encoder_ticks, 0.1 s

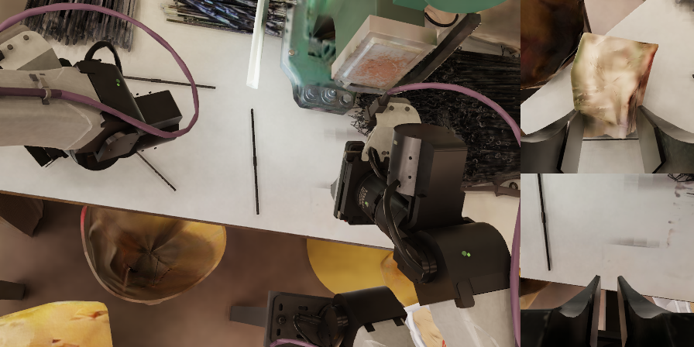R joints 16 42 35 -47 4 5, 186 -267 108, 59 9 -80, 16 -99 1, 17. L joints -55 107 65 -65 -45 -113, 233 145 35, 46 58 -67, 77 -63 -2, 51. Camera 3 -16 703, 29 -21 -94, 10 -96 24
2225,2529,2450,1516,2095,2105,17,1420,3271,2784,1312,1534,765,51

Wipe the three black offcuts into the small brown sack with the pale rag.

2225,2529,2450,1516,2095,2105,18,1359,3310,2802,1315,1543,726,11
